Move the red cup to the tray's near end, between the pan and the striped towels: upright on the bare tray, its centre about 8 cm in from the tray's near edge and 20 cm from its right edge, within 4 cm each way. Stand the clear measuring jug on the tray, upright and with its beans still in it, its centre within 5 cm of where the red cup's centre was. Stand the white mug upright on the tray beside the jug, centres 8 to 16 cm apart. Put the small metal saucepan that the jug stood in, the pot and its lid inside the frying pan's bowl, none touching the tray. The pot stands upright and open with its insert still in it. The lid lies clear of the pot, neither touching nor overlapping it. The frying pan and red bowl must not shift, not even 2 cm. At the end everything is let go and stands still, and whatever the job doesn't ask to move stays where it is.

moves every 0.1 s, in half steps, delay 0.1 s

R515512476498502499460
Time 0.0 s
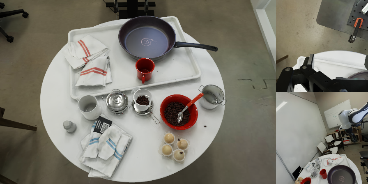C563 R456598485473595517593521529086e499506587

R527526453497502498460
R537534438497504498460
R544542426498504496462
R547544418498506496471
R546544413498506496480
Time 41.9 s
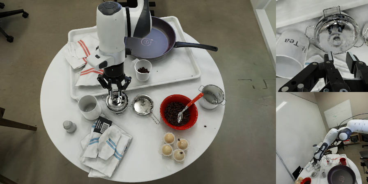C563 R477667333497594466600500490028e488563465

hold
hold
R500516500500498500506
R500530500501500498506
R501542498501500498505
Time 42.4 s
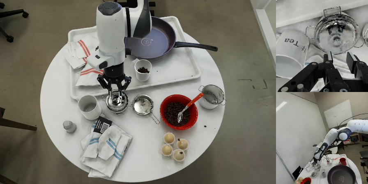C563 R477667333497594466600500491029e488564465

R501542496
R500538493
R500526493
R500520493
R500516493
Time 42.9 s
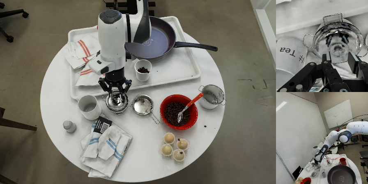C563 R477674334497594467600500491034e488570464

R500516493
R499518494
R499516494
R501512496
R501506496
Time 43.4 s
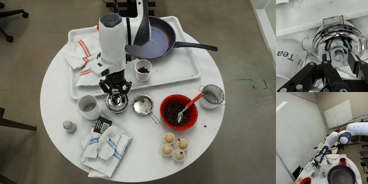C563 R477677333497594467600500492034e488572464

R500502497
hold
hold
hold
R500502497500500500466
R500502497500500500466
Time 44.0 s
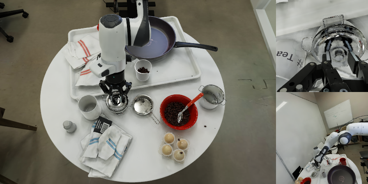C563 R477677333497594467600500492034e488573464

R500502500500500500468
R499504502500500500478
R500504503500500500484
R500504503500500500484
R500504503500500500484
R500504503
R500504503
R500504503
R500504503
R500480503
R500456503
R499418504
R499382504
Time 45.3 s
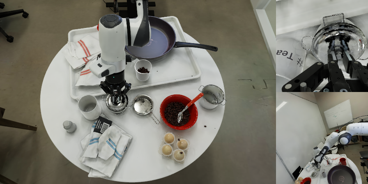C563 R477677332497594466600500492016e488573464

R500390507
R501414513
R500448520
R500472520
R500480517
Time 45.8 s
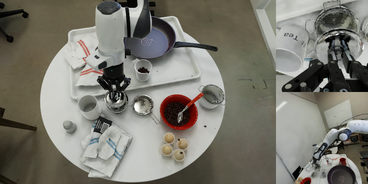C563 R477665331497593465600500491016e488565465

R499478514
R500476510
R500478507
R500488507
R499498504
